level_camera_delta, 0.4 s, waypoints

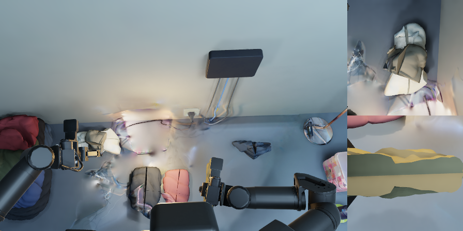R 157 1250 204, 4 99 16, 98 -1 -19, 42. L -363 1128 327, -2 97 26, 100 0 9, 107. Camera 1328, 0 91 41, 100 0 0

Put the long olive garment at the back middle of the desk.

R498453503501500501458 L500500500500500500500
